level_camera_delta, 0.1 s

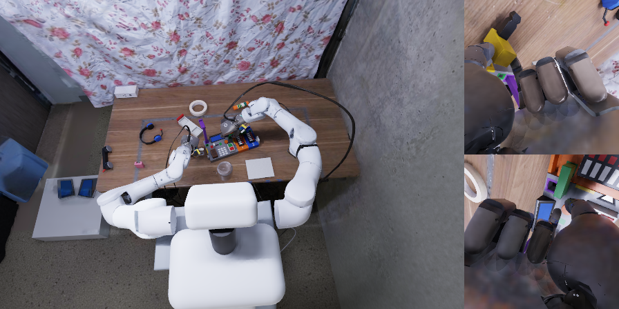R -32 1223 770, 7 97 24, 98 -2 -19, 12, tips -41 -144 233, -41 -164 235, -20 -140 138, -1 -142 133, 16 -149 128. L -221 1237 676, -20 98 -4, -23 -1 97, 19, tips -82 147 212, -82 181 217, -43 152 124, -25 150 119, -8 162 111. Camera 1305, -1 88 47, 100 1 0

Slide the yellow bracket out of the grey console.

R510487510507493503514t498503502i499496502 L491498492501511500481
